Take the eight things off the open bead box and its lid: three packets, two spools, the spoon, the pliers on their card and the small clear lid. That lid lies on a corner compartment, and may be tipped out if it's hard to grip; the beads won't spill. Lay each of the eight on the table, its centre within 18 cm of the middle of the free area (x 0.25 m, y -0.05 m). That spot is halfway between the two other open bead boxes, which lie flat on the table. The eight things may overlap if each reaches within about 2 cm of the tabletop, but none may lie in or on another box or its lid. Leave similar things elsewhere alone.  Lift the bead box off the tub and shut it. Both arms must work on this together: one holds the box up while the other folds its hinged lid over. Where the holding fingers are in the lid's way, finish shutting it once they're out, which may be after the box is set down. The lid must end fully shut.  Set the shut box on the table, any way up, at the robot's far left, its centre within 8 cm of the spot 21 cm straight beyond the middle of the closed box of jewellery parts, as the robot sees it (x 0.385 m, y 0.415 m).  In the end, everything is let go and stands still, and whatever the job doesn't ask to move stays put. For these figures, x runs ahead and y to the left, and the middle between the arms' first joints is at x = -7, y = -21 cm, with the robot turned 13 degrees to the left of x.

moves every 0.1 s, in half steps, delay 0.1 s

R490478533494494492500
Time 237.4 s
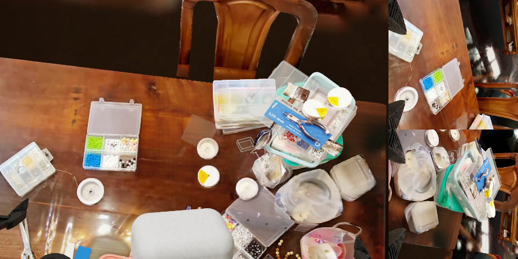C569 R610836313479558579597501525093e564817209 L389838339539559571588499453092e411817227

R483458566488486483500
R471442587489480479500
R472444586489482479500
R472444586489480479500
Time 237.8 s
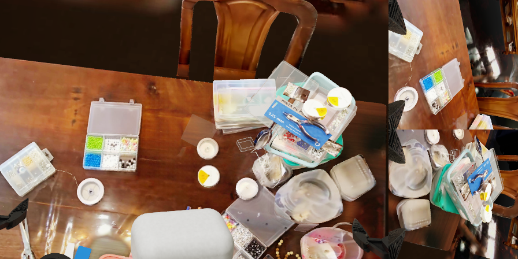C569 R608828325480567572595493532093e580813216 L389838339539559571588499453092e411817227

R472444585489480479500
R473444584489480479500
R473444584486480478500
R475448583486482478500
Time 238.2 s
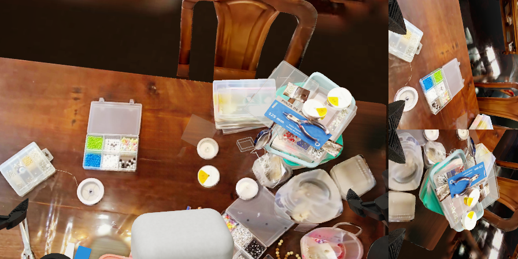C569 R603817342482576563588484545093e604802233 L389838339539559571588499453092e411817227

R476446585489482479500
R487466549493490488500
R498486516
hold
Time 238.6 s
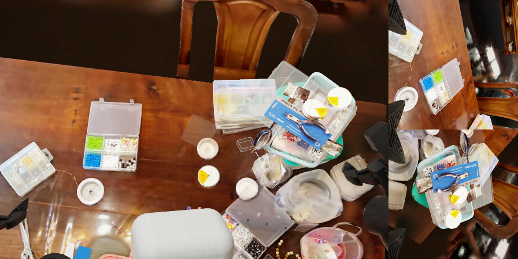C569 R599809354485582556581478554093e617786251 L389838339539559571588499453092e411817227

hold
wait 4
R504502500e501500497
R515502504499500494500e502494495
R532502508501498487500e508482492
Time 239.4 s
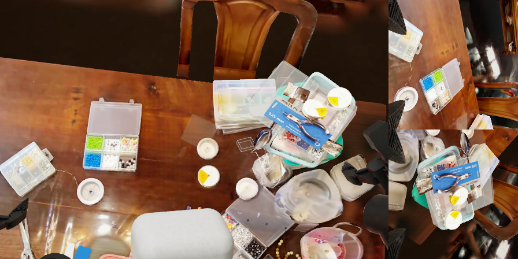C569 R600809354486582555581478554093e617785252 L389838339539559571588499453092e411817227

R546502510500496480500e510472489
R562502512498498475500e513464490
R575498517499496468500e516452491
R577502521497492464500e516444491
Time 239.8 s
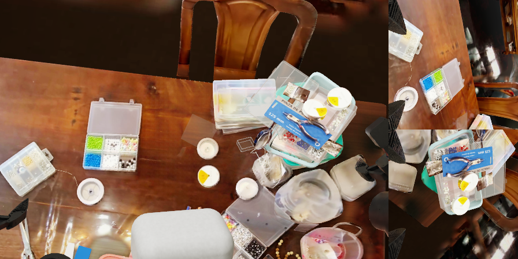C569 R610809357498583555575465556093e619779250 L389838339539559571588499453092e411817227

R585498524496490460500e515436495
R587490529495488459500e513430501
R584490533493484455500e511424506
R580486539493478453500e507418510
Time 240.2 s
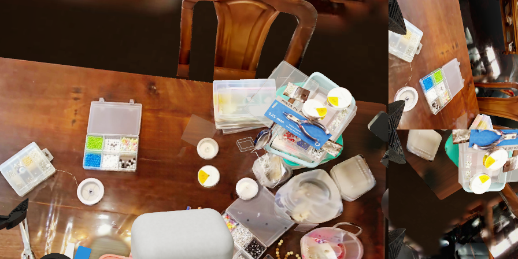C569 R627806364518582555556446563093e622765250 L389838339539559571588499453092e411817227

R569484544492474451500e504414518
R561484550492470451500e497414528
R542482560490464452500e491412539
R531484561486462454500e483414547
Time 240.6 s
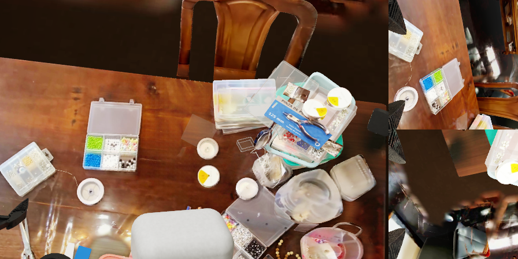C569 R640802375533575558519435573093e622748254 L389838339539559571588499453092e411817227

R508494564483458457500e477420556
R489496570485454461500e469424564
R471508567482450464500e463430571
R458526558477448467500e457440576
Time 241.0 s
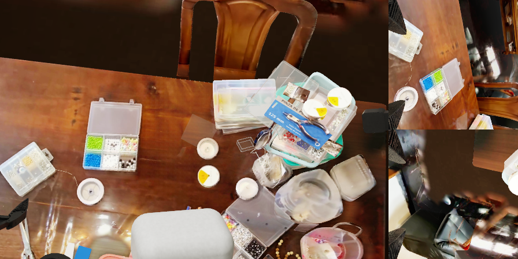C569 R639800390535570562475443578093e617731266 L389838339539559571588499453092e411817227

R444540551475448472500e450450581
R432548543474450474500e445460583
R424556531471450478500e440470583
R417564519469450483500e438480582
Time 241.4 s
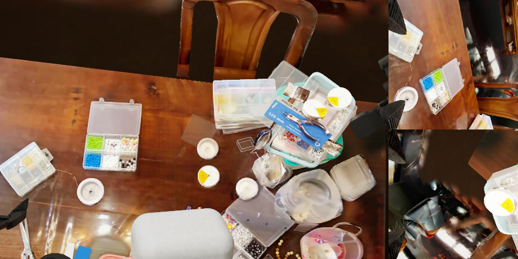C569 R625807400525575562436465568093e607721282 L389838339539559571588499453092e411817227

R416566508470454487500e436488578
R413570497469458489500e434496575
R415570485467462490500e435504570
R419564479468464492500e438510562
